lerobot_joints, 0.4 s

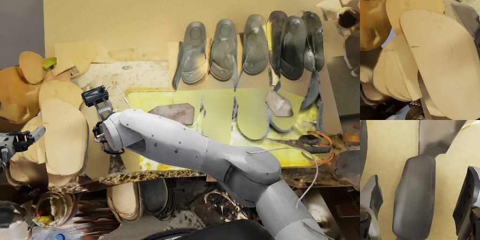R joints -30 -96 15 -61 -22 41 52, 506 178 52, 43 36 -83, 37 -90 -20, 68. L joints 91 -50 -110 -125 36 -4 -73, 457 352 248, 78 -19 -59, -25 -97 -2, 126. Camera 127 2 957, 37 -5 -93, -14 -99 0
{"right_j1.pos": -30.2, "right_j2.pos": -96.0, "right_j3.pos": 14.9, "right_j4.pos": -60.5, "right_j5.pos": -21.7, "right_j6.pos": 40.9, "right_j7.pos": 52.1, "right_grip.pos": 54, "left_j1.pos": 91.3, "left_j2.pos": -49.7, "left_j3.pos": -109.6, "left_j4.pos": -124.6, "left_j5.pos": 36.2, "left_j6.pos": -3.5, "left_j7.pos": -73.4, "left_grip.pos": 100}

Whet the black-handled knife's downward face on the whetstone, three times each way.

{"right_j1.pos": -27.9, "right_j2.pos": -104.5, "right_j3.pos": 12.0, "right_j4.pos": -46.6, "right_j5.pos": -22.3, "right_j6.pos": 39.3, "right_j7.pos": 54.5, "right_grip.pos": 53, "left_j1.pos": 91.3, "left_j2.pos": -49.7, "left_j3.pos": -109.6, "left_j4.pos": -124.6, "left_j5.pos": 36.2, "left_j6.pos": -3.5, "left_j7.pos": -73.4, "left_grip.pos": 100}
